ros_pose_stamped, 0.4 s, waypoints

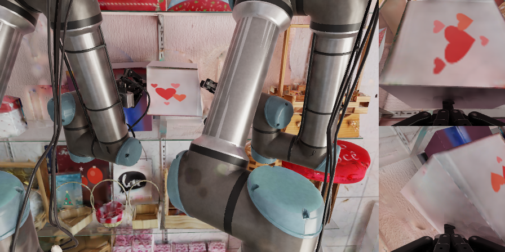R 535 -154 214, 83 55 5, -49 70 51, 0. L 549 37 213, 78 -62 4, 6 1 -100, 1. Camera -338 -59 421, 92 -5 -38, -5 -100 1
right_pose: {position: {x: 0.5354, y: -0.1544, z: 0.2139}, orientation: {x: -0.014, y: 0.690, z: 0.385, w: 0.613}}
right_gripper: {position: 0.0000}
left_pose: {position: {x: 0.5487, y: 0.0374, z: 0.2135}, orientation: {x: -0.289, y: 0.631, z: -0.642, w: 0.327}}
left_gripper: {position: 0.0006}

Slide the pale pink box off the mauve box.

right_pose: {position: {x: 0.5430, y: -0.1805, z: 0.1959}, orientation: {x: -0.007, y: 0.688, z: 0.378, w: 0.620}}
right_gripper: {position: 0.0004}
left_pose: {position: {x: 0.5627, y: 0.0088, z: 0.1956}, orientation: {x: -0.285, y: 0.632, z: -0.644, w: 0.323}}
left_gripper: {position: 0.0000}
